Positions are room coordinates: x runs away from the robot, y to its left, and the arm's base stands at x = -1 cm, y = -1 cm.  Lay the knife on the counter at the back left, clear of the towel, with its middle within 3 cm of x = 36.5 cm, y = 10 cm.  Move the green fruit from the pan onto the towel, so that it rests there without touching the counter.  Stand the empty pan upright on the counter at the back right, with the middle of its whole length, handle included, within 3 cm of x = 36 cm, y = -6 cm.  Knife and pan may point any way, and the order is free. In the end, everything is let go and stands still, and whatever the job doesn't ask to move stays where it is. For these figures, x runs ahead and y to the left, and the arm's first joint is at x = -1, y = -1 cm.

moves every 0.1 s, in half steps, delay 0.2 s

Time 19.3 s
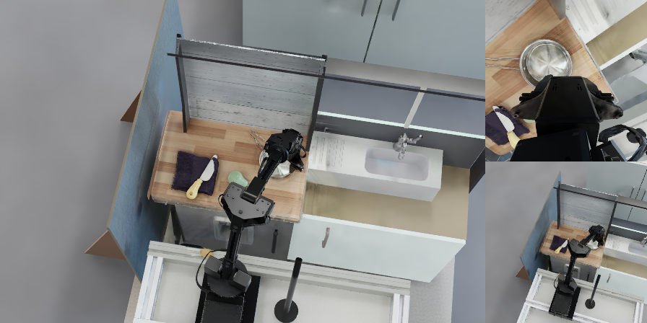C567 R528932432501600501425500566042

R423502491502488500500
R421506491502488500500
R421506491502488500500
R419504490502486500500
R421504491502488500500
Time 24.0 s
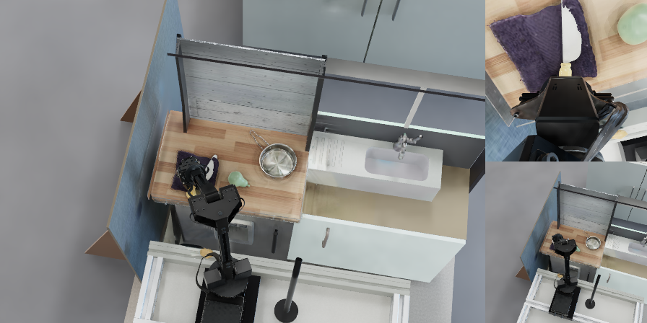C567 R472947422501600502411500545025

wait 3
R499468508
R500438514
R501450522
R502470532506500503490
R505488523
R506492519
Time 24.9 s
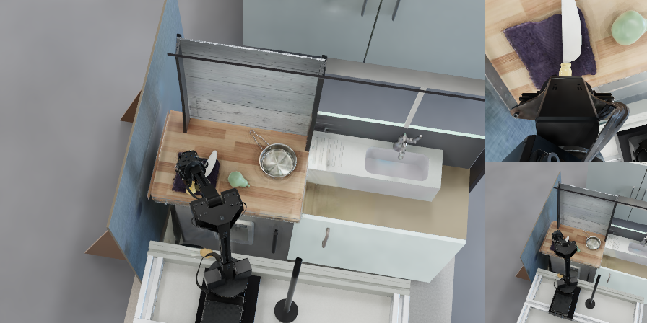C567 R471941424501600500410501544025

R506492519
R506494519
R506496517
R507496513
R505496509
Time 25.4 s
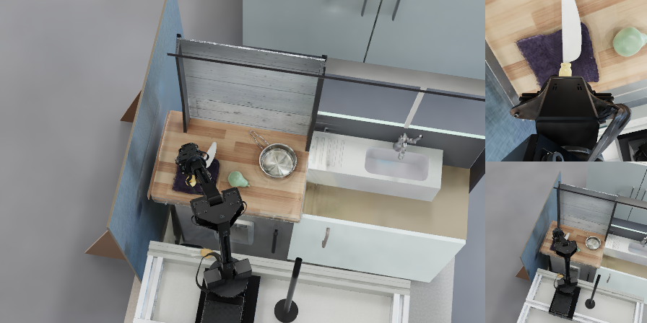C567 R472939428501600502410500544025

R503498504
R503498504
R504498502
R503496504
R502498502
hold
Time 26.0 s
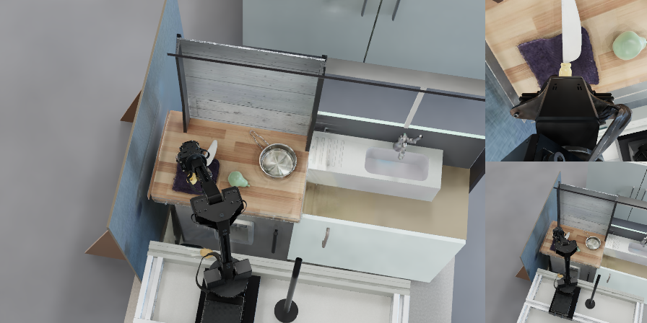C567 R472939429501600502410500544025

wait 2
R505502513500516500490
R507504525500532500490
R506506531500538500490
R504506531498538500490
R504506531498538500490
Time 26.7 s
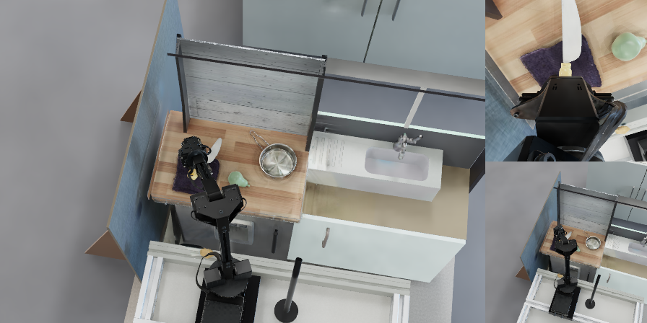C567 R473939432500600502417499556025

R506506531500540500490
R509508529500538500490
R508506531500538500490
R506506533500540500490
R504508531500538498490
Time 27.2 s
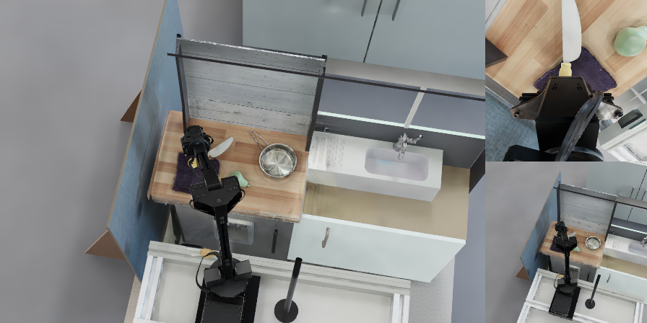C567 R474940439500600501438499579025

R506506531500538498490
R506506531500538500490
R506508533500538500490
R506510533500540500490
R505512529500538500490
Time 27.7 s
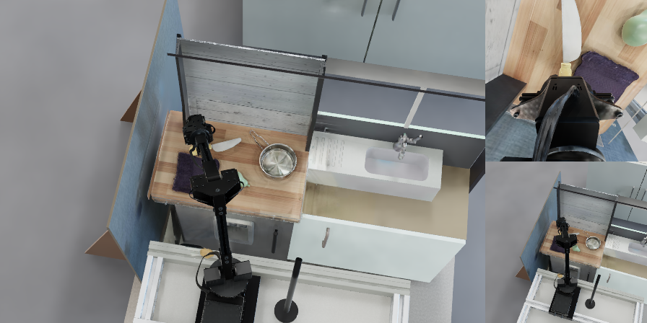C567 R475941448500600502469498595025

R505514529498538500490
R505518527498538500490
R505522525500538500490
R503516510500522500490
R502518504500508498490
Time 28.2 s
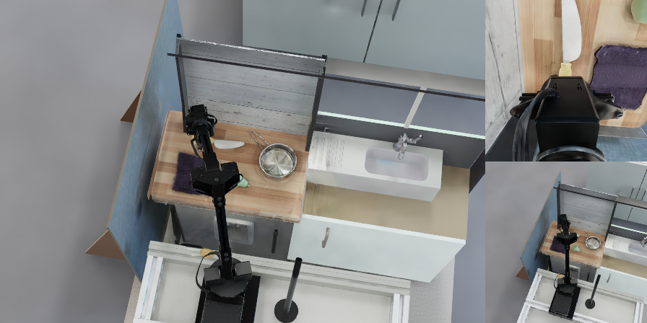C567 R476944456500600501507499600025

R498520502
R498520502
R498518502
R498518502
R498514502
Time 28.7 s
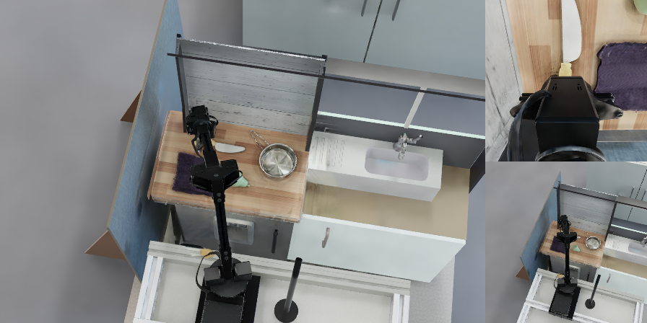C567 R477948456501600499514501599025

R498514502502502500528
R498520500500502500528
R498516500500502500522
R498508500502502500505
R498506500
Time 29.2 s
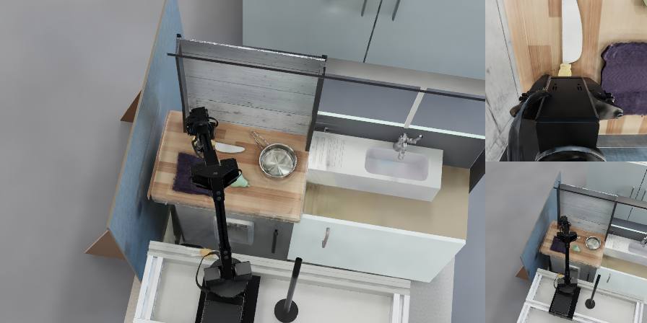C567 R477950457501600500514500599049

R498506502
R498504502
R498504502
R498504502
R498504500
hold
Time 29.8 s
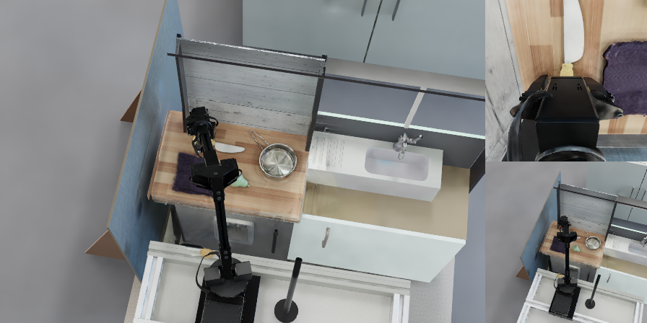C567 R477950457501600501515499599052

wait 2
R499472506
R497444510
R502408502498502500500
R504384497500506500500
R521406476504514500500
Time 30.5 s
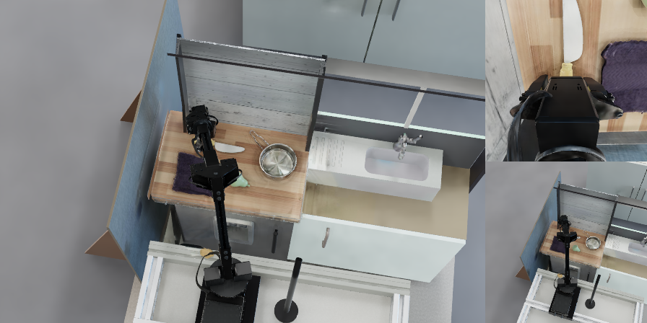C567 R477948457501600498516502599052

R536446452504518500500
R539470446500516500500
R543484447500520500500
R545492445502522500500
R543496445502518500500
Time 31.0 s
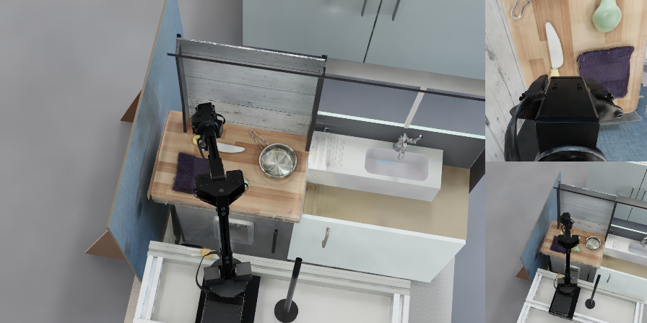C567 R482934450501600498525501597052

R540500448502518500500
R534502452500518500500
R532504455500516500500
R526502465502512500500
R517496478502508502500
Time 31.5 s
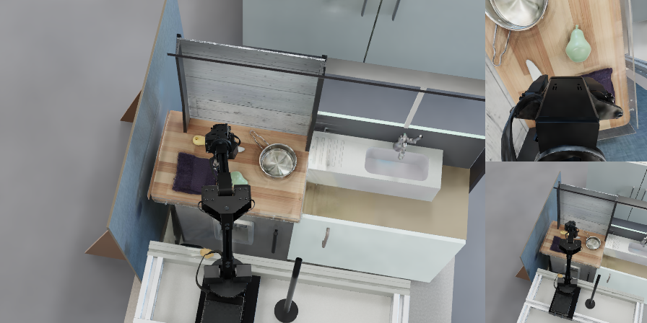C567 R492936437502600499541500591052

R512496483500506502500
R512498485500506500500
R512500483
R512500485502504500500
R512498485500504500500
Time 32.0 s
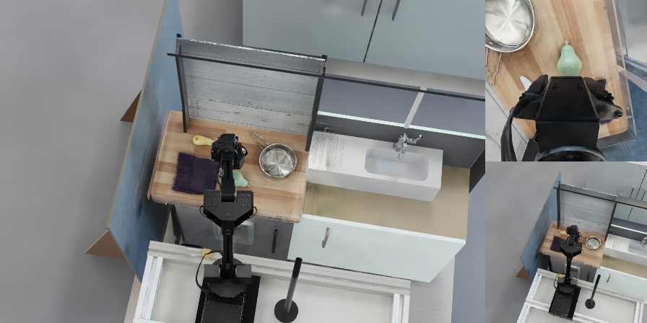C567 R495938432502600499546500589052

R512496487
R510498487500504500500
R507498489
R505494493
R502492496
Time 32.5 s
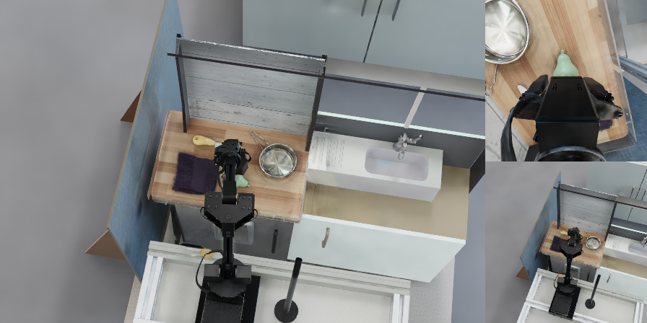C567 R497939429502600499548500587052

R502492498
R502492498
R502492500
R502494498
hold
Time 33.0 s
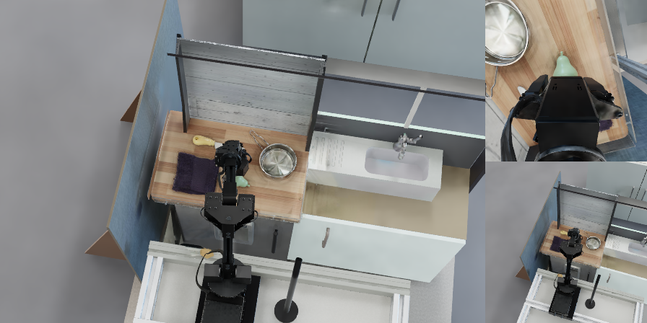C567 R498939428502600499549500587052

hold
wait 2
R500516498
R502532498
R502536498
R502528498
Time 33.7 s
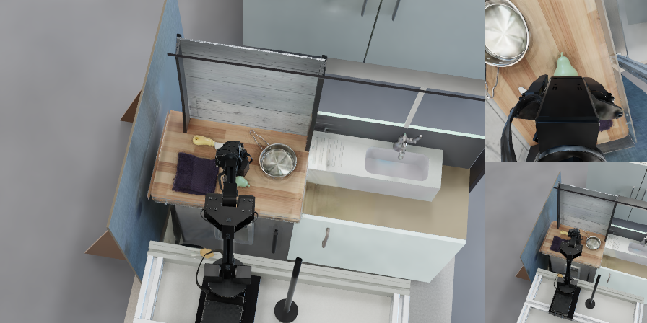C567 R498939428502600501549498587052

R502524496
R502522498
R500522498
R498522498
R498522498
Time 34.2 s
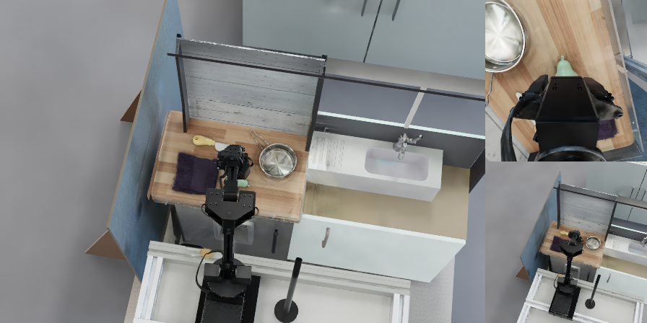C567 R499944428502600501550498587052

R500522498
R500516498
R500510500500500500460
R500506500500500500460
R500504500500500500461
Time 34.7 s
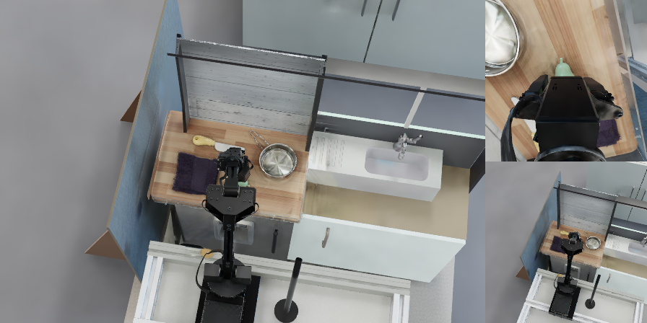C567 R499947428502600501550498587046

R500504500500500500462
R500506500498500500462
R498504500500500500462
R500504500
R500504500
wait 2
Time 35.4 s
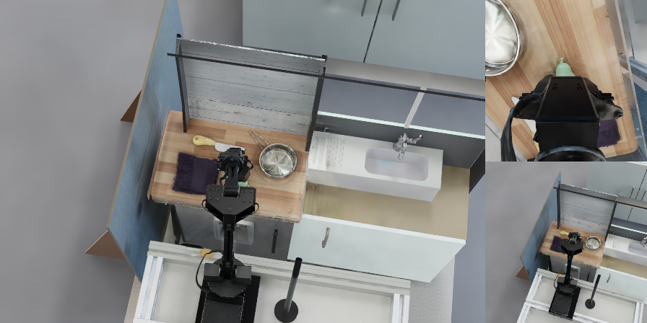C567 R499947428502600502550498587038

hold
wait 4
R500476504
R499448510
R470446515
R441456521
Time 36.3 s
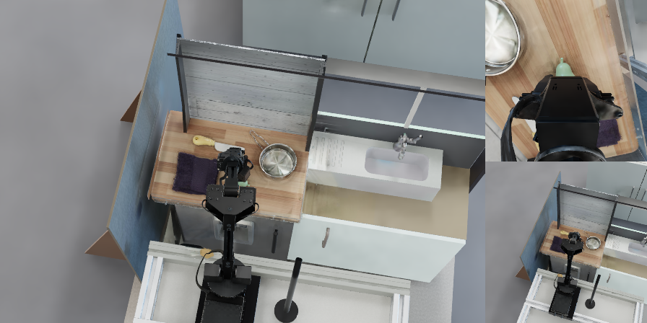C567 R499947427502600499550500587038

R436466515
R429472518504494500490
R425478519
R421482519
R444482513
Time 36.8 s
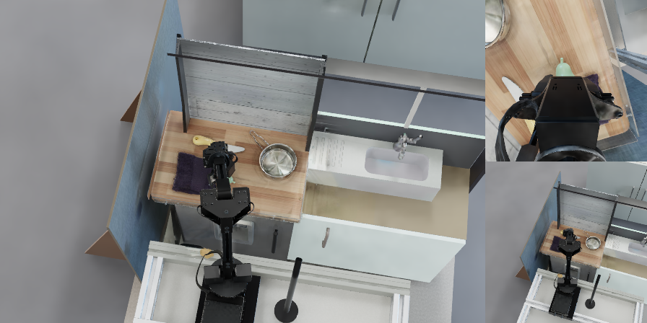C567 R488942429502600499552500586038

R454496511
R458502513
R456502511
R461498509
R471494511
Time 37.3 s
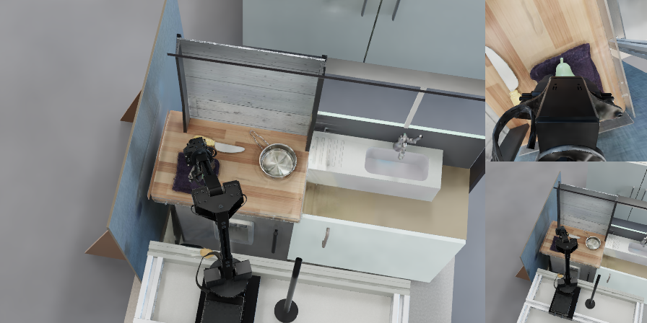C567 R476943432502600499551500586038

R483496510
R491500507
R491504507
R491502505
R493502505
